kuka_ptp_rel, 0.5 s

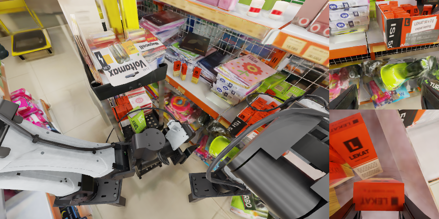R joints -56 66 41 -36 9 15, 134 -475 97, 14 -49 -86, -96 -29 1, 38. L joints -76 76 18 43 -12 -3, 122 -119 130, 43 -87 -26, -90 -44 -1, 65. Camera -83 -7 546, 62 -6 -78, -5 -100 3

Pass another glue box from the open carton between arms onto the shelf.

R: PTP_REL {A1 3.99, A2 -12.84, A3 4.58, A4 -11.82, A5 -2.74, A6 -6.23}
R: GRIP(32.8)
L: GRIP(66.3)
